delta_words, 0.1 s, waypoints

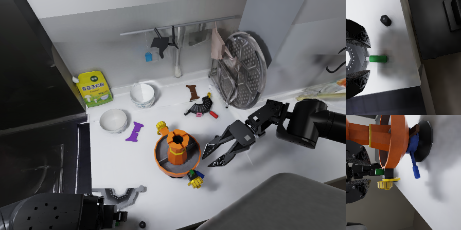R 115 602 229, -76 48 -45, 51 -1 -86, 26. L -195 708 78, -2 99 11, -100 -1 -2, 45. Camera 766, 0 83 56, 100 0 0

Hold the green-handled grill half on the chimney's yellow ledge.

R right 0 cw 1 close 1 L down 13 away 1 tipaway 0 close 2
